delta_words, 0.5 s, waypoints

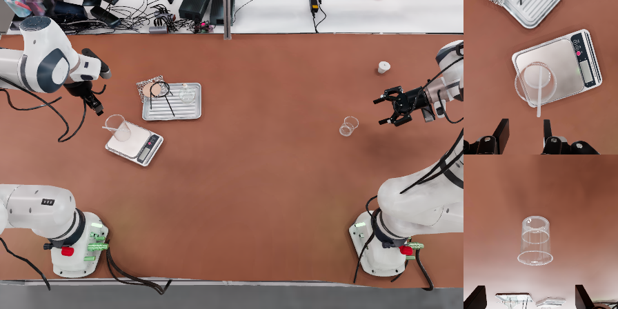R 560 965 640, -77 64 -1, 1 0 -100, 89. L -469 851 583, 0 100 0, 72 0 -70, 40. Camera 1105, 0 90 43, 100 0 0

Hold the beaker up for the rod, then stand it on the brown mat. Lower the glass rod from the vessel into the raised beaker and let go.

R left 51 down 67 tipright 1 L right 1 down 65 near 19 cw 2 close 1
